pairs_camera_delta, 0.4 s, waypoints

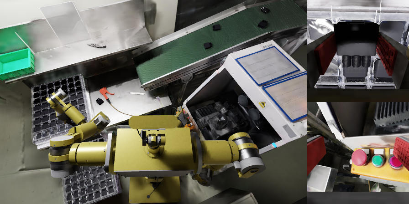R 261 85 1322, 42 -28 87, 50 87 4, 82. L -619 160 1310, 0 47 88, -94 30 -15, 49. Camera 1341, -1 -47 -88

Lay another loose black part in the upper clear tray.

R: rotation rx=-0.1 ry=+0.0 rz=+0.0 grip=+1 | L: position x=+0 y=+5 z=+7 rotation rx=+0.1 ry=+0.1 rz=+0.1 grip=-44
